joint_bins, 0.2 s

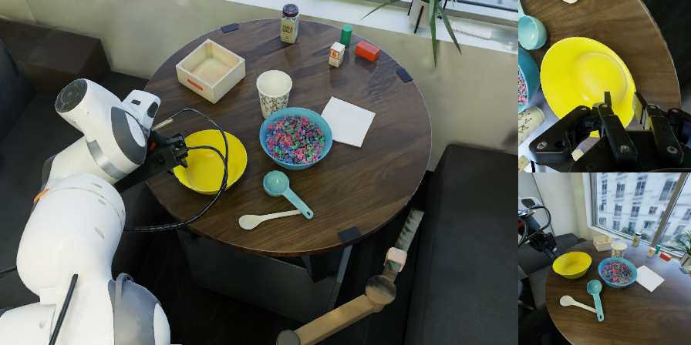R joints 20 -22 10 -143 -27 128 7, 430 165 102, 32 -28 -90, -54 73 -42, 32. Camera -111 -260 1074, 51 21 -83, 38 -92 0

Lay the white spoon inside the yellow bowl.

120 122 125 126 131 125 149 94
